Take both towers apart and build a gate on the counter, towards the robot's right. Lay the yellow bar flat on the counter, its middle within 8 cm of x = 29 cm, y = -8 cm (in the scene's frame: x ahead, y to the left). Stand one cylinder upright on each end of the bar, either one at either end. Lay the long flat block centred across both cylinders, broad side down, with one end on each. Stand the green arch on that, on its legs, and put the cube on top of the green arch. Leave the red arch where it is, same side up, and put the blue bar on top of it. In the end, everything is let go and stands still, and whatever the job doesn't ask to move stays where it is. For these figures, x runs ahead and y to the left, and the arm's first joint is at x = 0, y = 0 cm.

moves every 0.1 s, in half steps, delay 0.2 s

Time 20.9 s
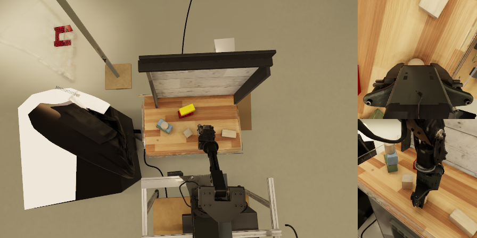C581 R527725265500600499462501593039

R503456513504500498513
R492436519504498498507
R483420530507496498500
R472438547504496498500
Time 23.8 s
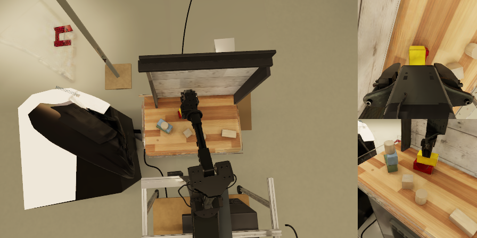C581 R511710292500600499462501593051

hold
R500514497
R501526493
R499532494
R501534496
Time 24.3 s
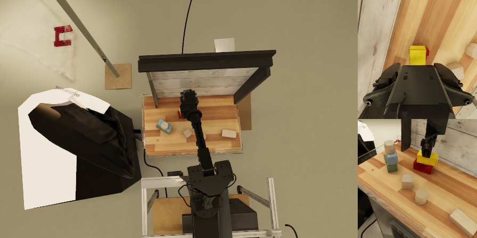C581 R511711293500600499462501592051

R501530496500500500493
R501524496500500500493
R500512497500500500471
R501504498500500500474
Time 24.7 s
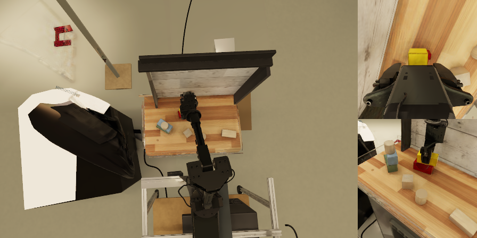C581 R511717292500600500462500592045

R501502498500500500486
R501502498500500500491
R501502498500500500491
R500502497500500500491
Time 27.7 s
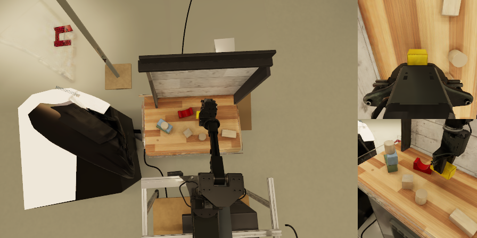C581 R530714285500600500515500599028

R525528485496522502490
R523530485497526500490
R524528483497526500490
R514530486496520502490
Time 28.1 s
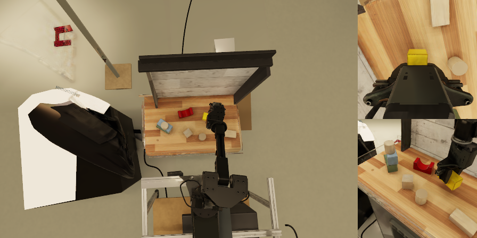C581 R535717283500600501533499595028

R509528489496518502490
R505526491496516502490
R505524491496514502490
R505524491497508500490
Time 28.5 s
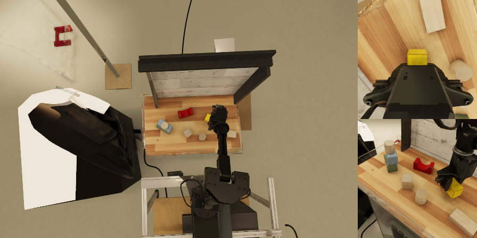C581 R537721282500600501543499590028

R502524491496504502490
R502522491496504502490
R502516491
R501510493
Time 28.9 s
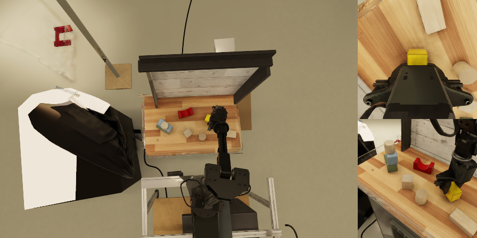C581 R537724282500600501545499589028

R502508494
R502508494
R501510493
R502508494
R502506494
R503504497
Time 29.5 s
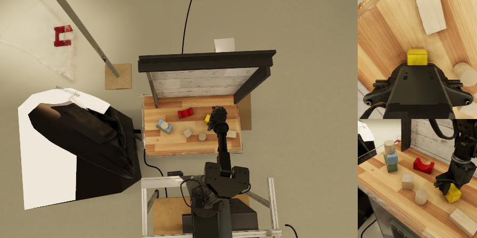C581 R537725282500600500546500589028

hold
hold
R501502498500500500514
R501502498500500500512
R500500497500500500508
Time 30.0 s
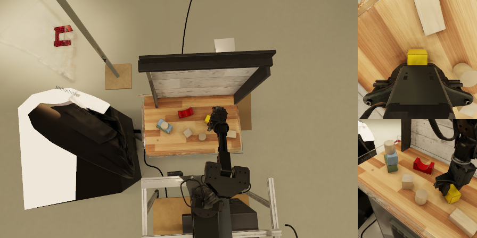C581 R537725282500600500547500589031

hold
hold
hold
R499476507503500500513
R500454510503500500513
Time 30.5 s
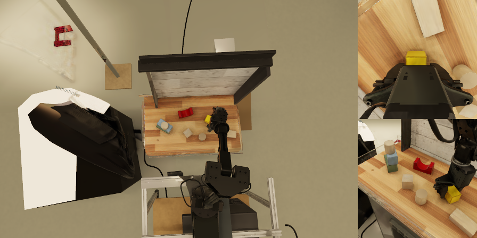C581 R538725281499600500547500588039

R488440495500498500507
R479432485500496500500
R468450469503496500500
R462472461507496498500
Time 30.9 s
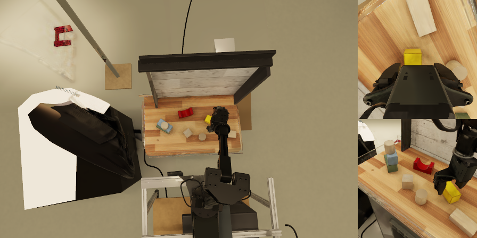C581 R537717279499600498548503588051

R468488469504496498500
R474496478504494498500
R478504477
R478506474
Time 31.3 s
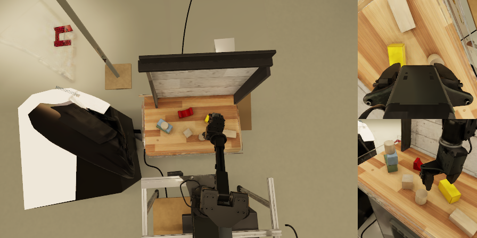C581 R532714272499600500548501588051

R486500489
R488500493
R488504490
R487504487
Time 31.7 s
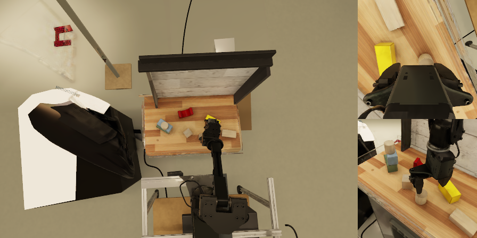C581 R529715269499600500548501588051

R488504490
R488504493
R489504491
R491504492
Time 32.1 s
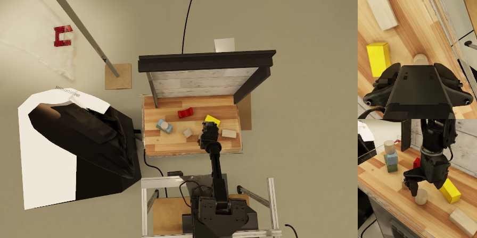C581 R527717266499600500548501588051

R493502496
R494500501
R494498501
R494498501
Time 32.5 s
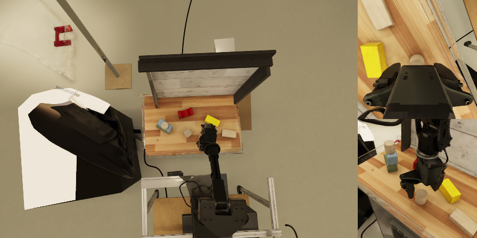C581 R527718265499600500547501588051

R496498502
R496496502
hold
hold
hold
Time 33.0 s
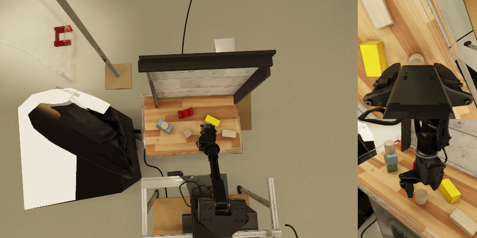C581 R526718265499600500547500588051

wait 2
R500514497497500500500
R501528496
R501534496496502499500
R502536494
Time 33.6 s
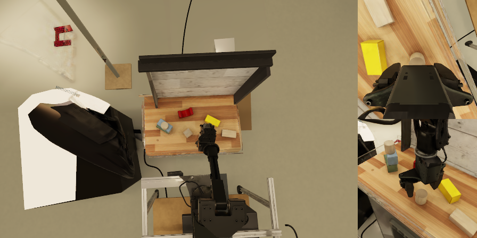C581 R526718266499600502547498589051

R501530496497500500493
R501524496497500500493
R501514496497500500471
R501508496497500500474
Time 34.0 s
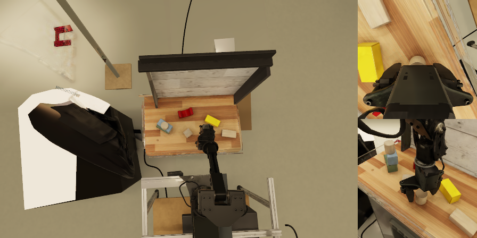C581 R526724266500600501547499588045

R501504498497500500486
R501504498497498500492
R501504498500500500492
R501504498500502500492
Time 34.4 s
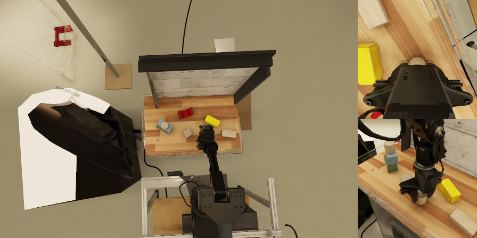C581 R526724265500600500547500588028

R501490506
R500476510503498500490
R499464507
R498454506
R498466509
R500482510
R501492506
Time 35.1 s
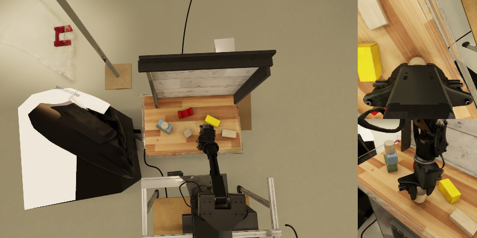C581 R526719265499600499547502588028

R499492504
R499492504
R499492504
R500494503
R500496503
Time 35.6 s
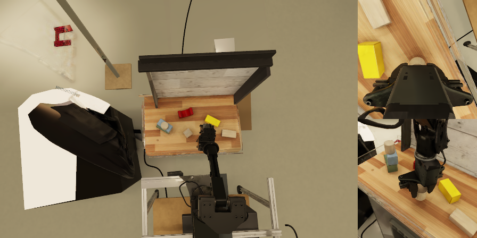C581 R526719265499600499547501588028

hold
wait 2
R511488509
R523478516
R542480534500502503490
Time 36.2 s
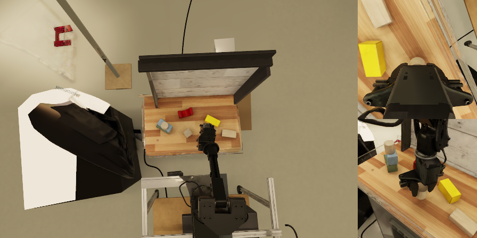C581 R526718266499600499547501588028

R555488543499506502490
R549498532497508500490
R539506525494506501490
R537504525
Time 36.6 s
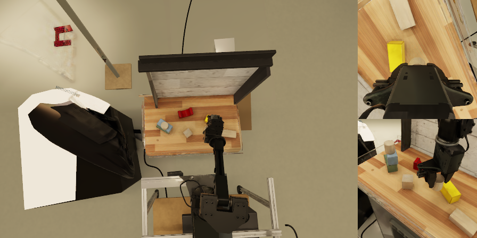C581 R533713274499600501546499589028

R533504522
R529512516500504500490
R524516515
R520518511
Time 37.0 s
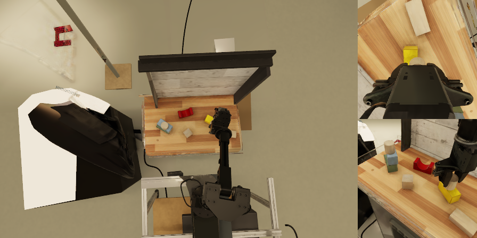C581 R538713279499600500547500588028

R515514507
R510516498
R507518495
R506520492
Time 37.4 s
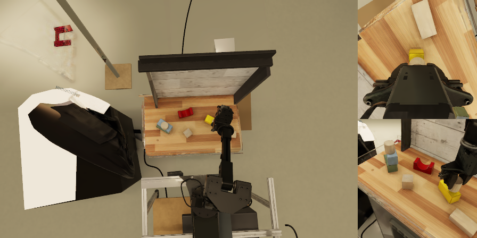C581 R540715281499600501547500588028

R506520489
R505518488496502502490
R506514492
R508510494
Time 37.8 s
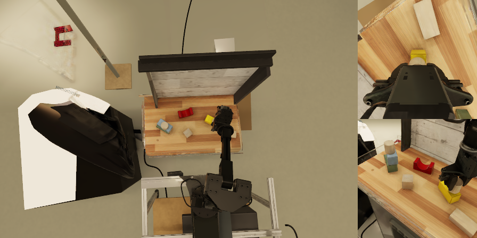C581 R540716281499600501547499588028

R507508495
R505508494
R505508494
R504504495
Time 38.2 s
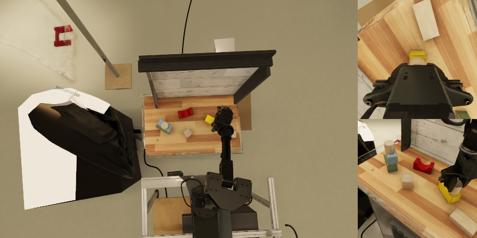C581 R540717280499600501547500588028

R503504497
R503504497
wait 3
R501502498498500499514
R501502498500500500512
R498502499500500500507
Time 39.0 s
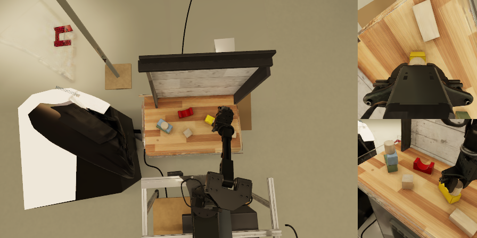C581 R541717280499600500548500588032

R497496503
R497496503
R497496503
R499474507503500500513
R501452511504504498513
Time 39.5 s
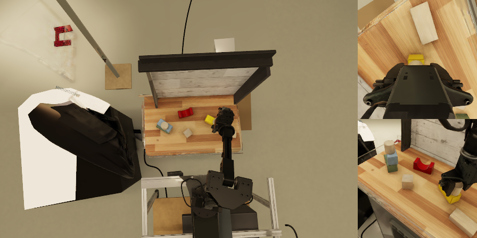C581 R541718279499600500548501588039

R485442506503500497507
R471432507505494497500
R449448499503494497500
R431464495
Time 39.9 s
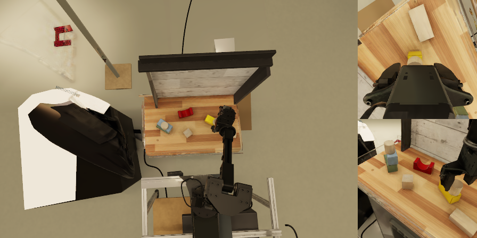C581 R539710279498600499549502587051

R428474490498492499500
R427476494500492500500
R423478499501494498500
R422480501501494498500
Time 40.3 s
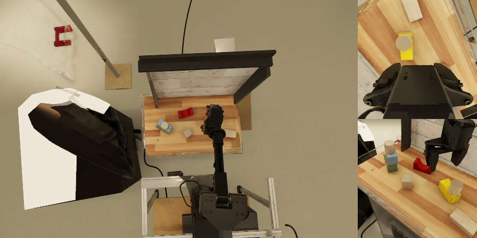C581 R527704279499600500549501587051

R422488498501492498500
R420494494501494498500
R424498492498494499500
R425498493500492497500
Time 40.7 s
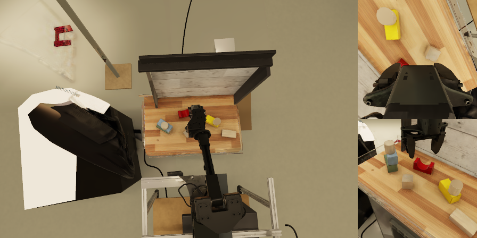C581 R512703277499600499550501587051

R430498494500494497500
R445498494498494499500
R455502494
R460502495
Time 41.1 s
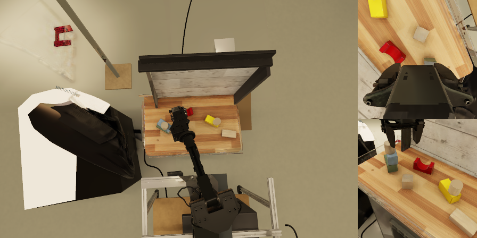C581 R500701276500600500548500588051

R463502495
R468502497501496498500
R474502500
R477502499
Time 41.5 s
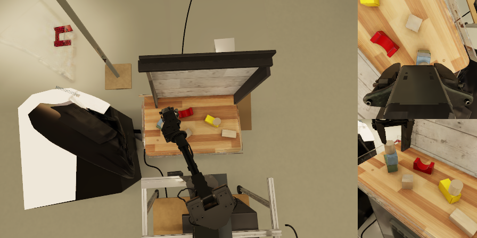C581 R494702276500600500548500588051

R480502499503496500500
R482504500
R482504500
R483504499
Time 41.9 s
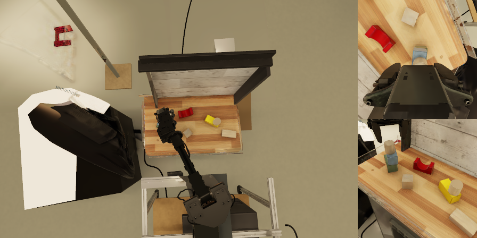C581 R491702276499600500547500588051

R487502500
R493500502
R496500502
R496500502
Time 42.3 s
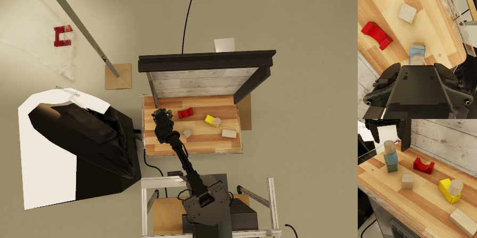C581 R489703275500600500547500588051

R496498502
R496498502
R494500501
hold
hold
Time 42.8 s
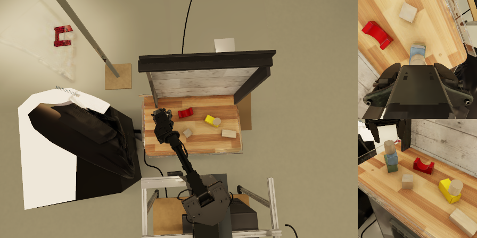C581 R489703275500600500547500589051

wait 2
R503512497498500499500
R505526491
R505534491
R505536491
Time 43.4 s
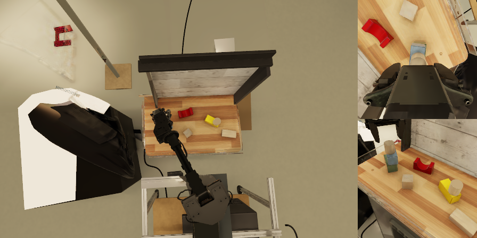C581 R488704276499600502546498589051

R504530493494500498493
R502524494496500499493
R504516495498500499471
R504508495498500499474
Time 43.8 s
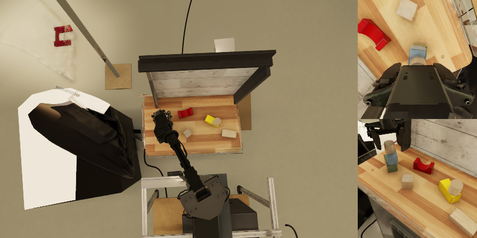C581 R489709276500600501546499589045

R502504494498500499486
R501502496498500499491
R503504497498500499491
R504504495497500500491
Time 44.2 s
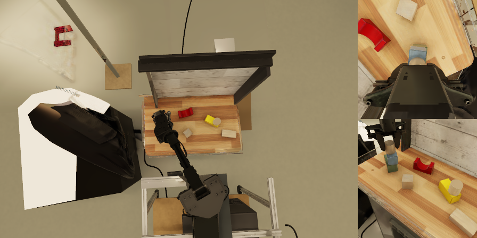C581 R489710276500600501546499589029

R500486500500500500490
R497470503502500501490
R497460503
R497454503
R498464506
R499482504
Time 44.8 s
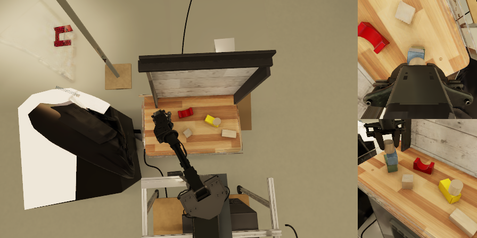C581 R489707275502600498546501589029

R499492502
R500492503
R500492503
R499494502
hold
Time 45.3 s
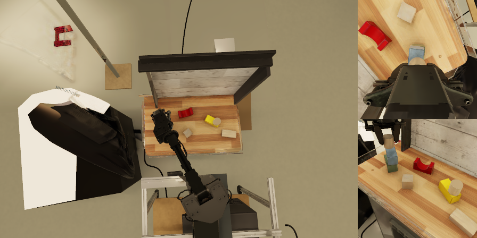C581 R489704275501600499546500589029

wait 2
R520498501
R538496500498500499490
R558496508
R575500515
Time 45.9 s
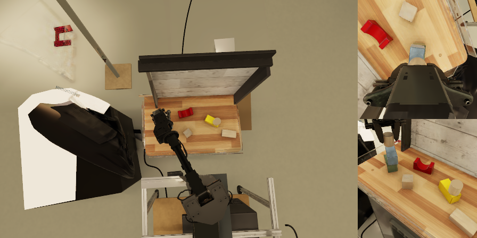C581 R490703276500600501545499589029

R564502514500506500490
R564504511500506500490
R572508510
R579508511500506500490
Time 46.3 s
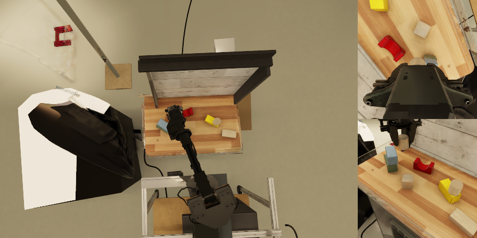C581 R502702278501600500544500590029

R579516511500506500490
R578522509496506499490
R579528508494506501490
R577528514499506502490
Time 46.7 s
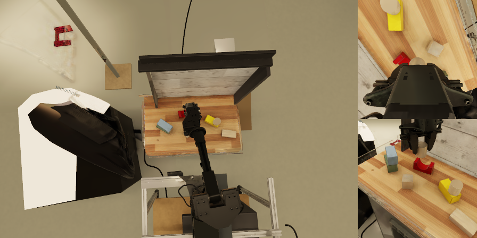C581 R516703281501600501545499590029

R570528519500508503490
R548522511500508503490
R533528504497506503490
R526532500
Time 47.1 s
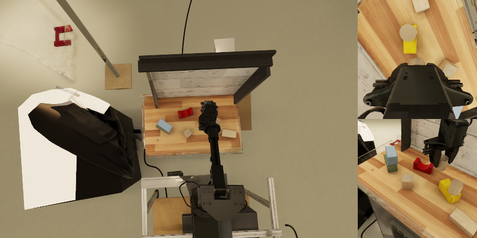C581 R529708283501600500546499589029

R522534495496504502490
R517524496496504502490
R511522496
R508524496
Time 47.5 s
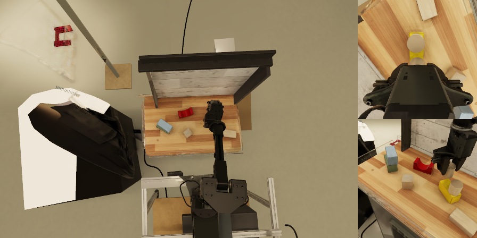C581 R532711284501600500546500589029

R505524497
R504524493
R504522493
R504522495
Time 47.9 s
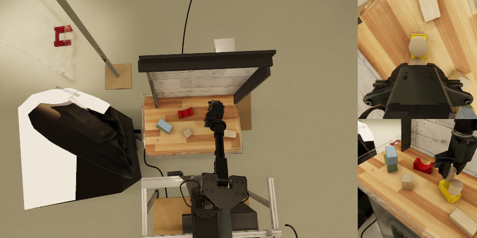C581 R533714284501600500546499589029

R504522495
R504518493
R502512494
R502510494
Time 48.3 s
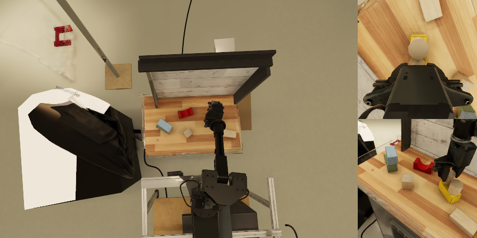C581 R533716284501600500546500589029

R502508494
R502510494
R502508494
R501506496
hold
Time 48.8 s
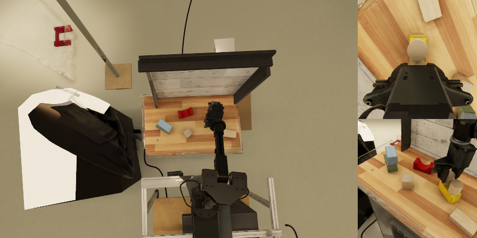C581 R533717284500600500547500588029

hold
hold
R500502500500502500514
R501502498500502500512
R500500500500500500507
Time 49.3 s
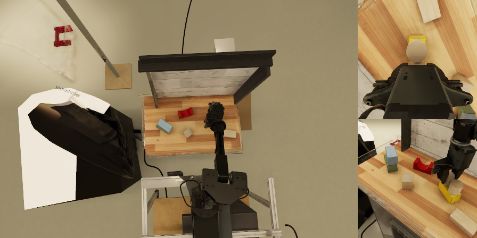C581 R533717284500600500547500588032

hold
hold
hold
R501476506503500500513
R502452510506500499513
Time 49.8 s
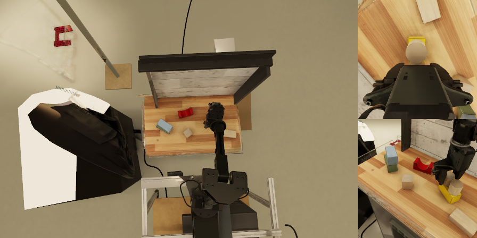C581 R534718284500600499547501588039

R511442499506494499507
R524436493506488499500
R542462475503488500500
R556486463504490498500
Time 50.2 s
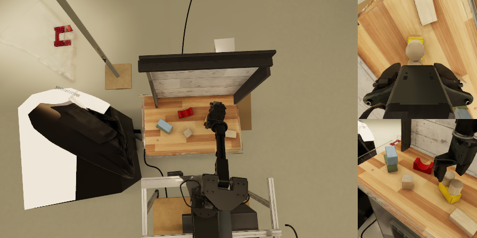C581 R535711282499600498543502590051

R557496459503494500500
R554514459500494500500
R550526464500492500500
R538526469497494500500
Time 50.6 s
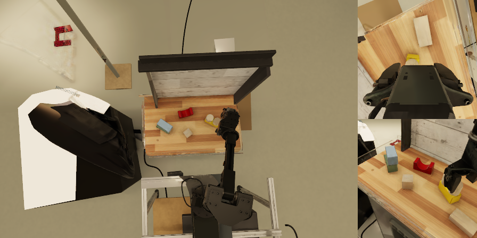C581 R546710275500600499534501594051

R529524477499492502500
R524526483500490500500
R520524485500492500500
R510514490
